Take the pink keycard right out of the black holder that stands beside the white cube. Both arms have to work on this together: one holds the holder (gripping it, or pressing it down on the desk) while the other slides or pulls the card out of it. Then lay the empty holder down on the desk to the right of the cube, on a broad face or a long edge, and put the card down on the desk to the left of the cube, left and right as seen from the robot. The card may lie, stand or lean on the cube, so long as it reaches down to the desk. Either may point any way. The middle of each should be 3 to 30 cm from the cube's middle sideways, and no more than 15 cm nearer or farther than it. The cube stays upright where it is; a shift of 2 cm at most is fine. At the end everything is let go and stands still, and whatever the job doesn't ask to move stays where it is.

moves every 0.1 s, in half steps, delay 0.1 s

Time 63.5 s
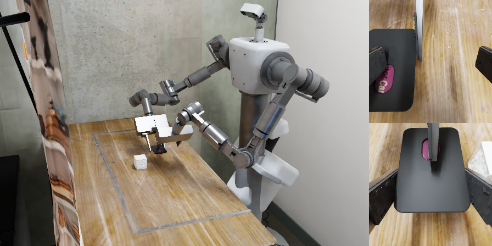C519 R467695707525570433406500465064e483662825 L479690709475569568594500535094e561668622

L505508493
L506502485e505498474
L506500483e504496472
L503502486
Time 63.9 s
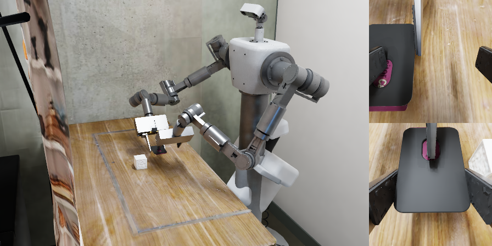C519 R467696707525570434406501465064e483662825 L480691707475569568594500534094e562669620

L503502491
L504500489
L505500487
L505502487
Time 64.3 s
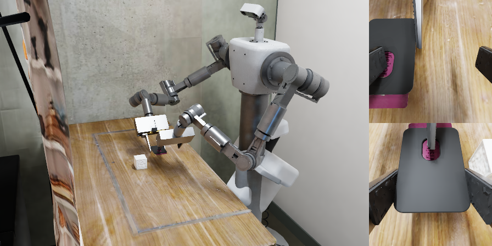C519 R467696707525570434406501465064e483662825 L481691705475569568594500534094e562668617

L503502491
L501490496
L501476498
L502472501
